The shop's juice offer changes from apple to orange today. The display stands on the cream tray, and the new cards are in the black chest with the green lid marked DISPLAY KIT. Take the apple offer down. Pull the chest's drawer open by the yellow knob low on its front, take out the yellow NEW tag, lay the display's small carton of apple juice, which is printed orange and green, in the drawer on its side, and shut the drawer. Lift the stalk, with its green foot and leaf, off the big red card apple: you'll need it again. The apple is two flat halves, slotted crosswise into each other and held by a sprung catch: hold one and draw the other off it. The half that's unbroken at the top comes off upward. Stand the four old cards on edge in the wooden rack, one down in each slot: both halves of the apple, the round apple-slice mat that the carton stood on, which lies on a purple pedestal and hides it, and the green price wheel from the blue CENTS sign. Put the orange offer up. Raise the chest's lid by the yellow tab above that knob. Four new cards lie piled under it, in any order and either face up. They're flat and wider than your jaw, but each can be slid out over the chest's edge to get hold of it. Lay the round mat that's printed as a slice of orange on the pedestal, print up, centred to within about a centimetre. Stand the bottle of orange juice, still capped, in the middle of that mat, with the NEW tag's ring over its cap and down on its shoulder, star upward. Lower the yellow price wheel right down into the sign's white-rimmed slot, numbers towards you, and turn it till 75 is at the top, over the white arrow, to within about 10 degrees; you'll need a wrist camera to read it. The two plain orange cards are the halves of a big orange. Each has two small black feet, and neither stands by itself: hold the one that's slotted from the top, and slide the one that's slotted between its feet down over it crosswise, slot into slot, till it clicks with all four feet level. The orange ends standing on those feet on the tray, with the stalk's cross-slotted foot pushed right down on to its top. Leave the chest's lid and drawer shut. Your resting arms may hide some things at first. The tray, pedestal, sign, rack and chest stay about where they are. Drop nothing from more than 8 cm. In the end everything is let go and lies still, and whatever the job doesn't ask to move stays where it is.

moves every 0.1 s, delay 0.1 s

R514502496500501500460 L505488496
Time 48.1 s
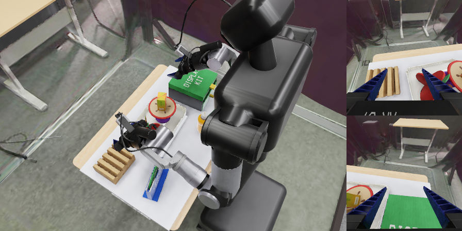C556 R496747488424555534539498592104e605715433 L441752397441559555567497575103e534716321

R528504492500501499460 L509476492500502500500
R535506489499501499460e540490497 L510470491e490493473
R523503493500501500470e532490507 L506480493e487493474
R523504491500500498483 L511492494499506501500
R528503488499501499495 L517497490499510500500
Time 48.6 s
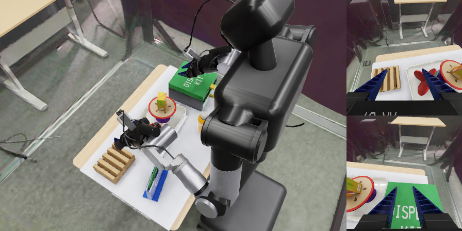C556 R508749485425556535541497591043e618712431 L445743394443559557569497572103e532714312

R534505487499501499500 L517497486498511500500
R523503491e526486500 L511497490499507500500
R523503491500501498500e525485501 L510498491499507501500
R529502488500501498500 L515499490499510501500
R534504486498501498500 L516500487498510500500
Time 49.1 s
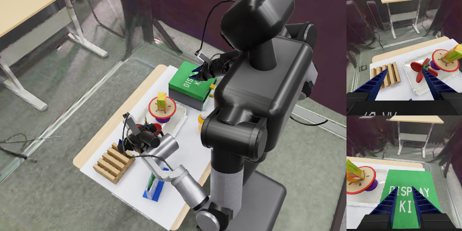C556 R522750480427558536542497590040e631705427 L453741389453560565580498559103e530708299

R523502491 L511500491499506500500
R523502492499501498500 L511500491499507500500
R529502489499502498500 L515500489499510500500
R534503487499502497500 L515500487498510500500
R523502491e516481492 L511501491499506500500
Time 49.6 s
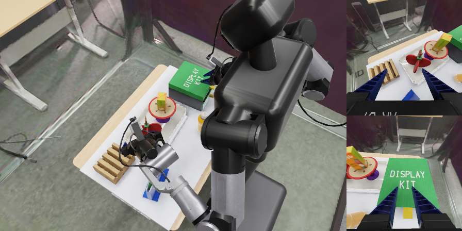C556 R539752473430562536545498589040e643694419 L461741383466562571590499543103e529698287

R522503491499501498500e515481493 L511500491499507500500
R528505488498501497500 L515499489499510500500e494476480
R534507485498501496500 L515500487499510500500
R522504490 L511502491499506500500
R517514492498501497500 L511501490498507500500
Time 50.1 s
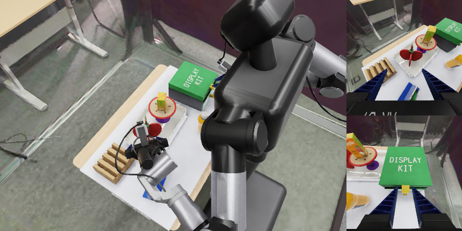C556 R550754468433565536546498589040e650684414 L467741379476562575595500531103e527689279

R517525492498502497500 L516500488499511500500
R519529491497502496500 L515501486499510500500
R511518494498501497500 L509502490498505500500
R502515499 L507501493499504500500
R497518501499500500500 L509500494500506500500
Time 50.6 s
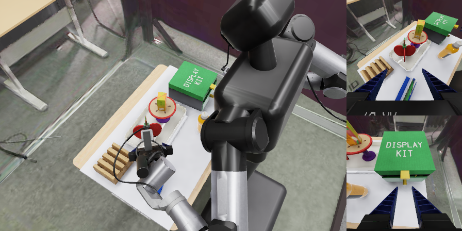C556 R557764465437569535548498588040e651682411 L474741374487563576599500516103e526682274

R497518501 L507501493499505500500
R497514501 L506501494499504500500
R498512501499501499500 L505500495499503500500
R498509501 L504501496499502499500
R498507500 L504500497500502500500
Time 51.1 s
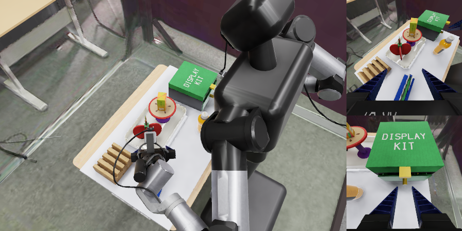C556 R556771465438571535548499588040e648687413 L478741372494564577600500508103e526679272

R499507500 L503500497500502500500
R499507500 L503501497499502500500
R498507500 L503501497
R498506500 L502500498500502500500
R499503501 Le497496498
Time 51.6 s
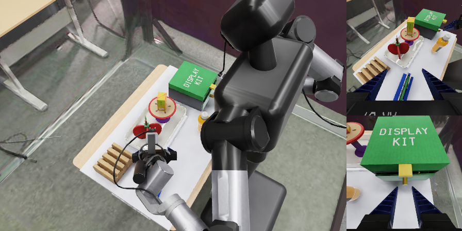C556 R555775466438571535549499587040e647689413 L479741371496564577600500505103e526677272

hold
hold
hold
hold
R495506503
R492510505
